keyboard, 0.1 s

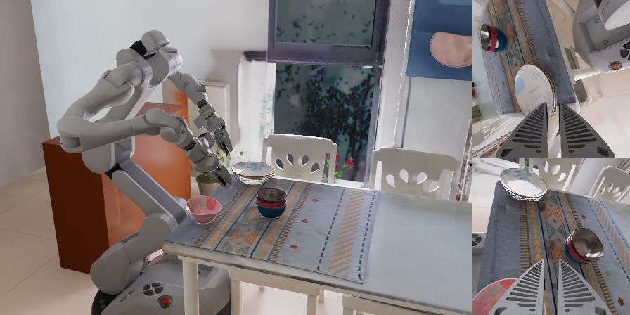R -36 706 1651, 54 76 36, 80 -34 -49, 24. L -38 729 2100, 49 79 -38, -59 62 52, 21. Camera 856, 0 34 94, 100 0 0

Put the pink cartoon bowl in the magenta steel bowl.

R> a26 r1 s3 k2 l2 z2 L> z2
